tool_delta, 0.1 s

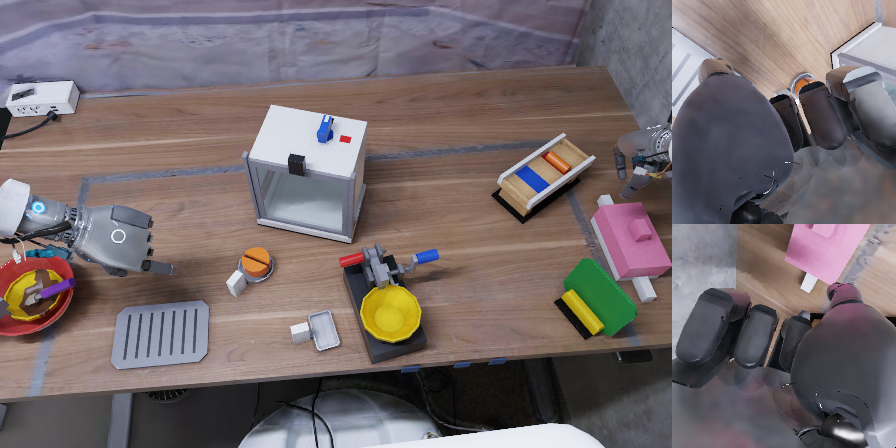R 528 749 561, 22 97 -8, -26 -1 -97, 31, tips -33 -137 248, -31 -179 250, -8 -135 152, 11 -139 143, 32 -146 135. L -322 759 395, -5 97 25, 99 3 11, 58, tips -26 133 244, -25 201 243, 0 141 147, 18 145 139, 35 150 128. Camera 885, 0 84 54, 100 0 0

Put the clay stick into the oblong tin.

R468467482494491519501m500500500l500500500 L500500500500500500502t500501500i500500500r500500500
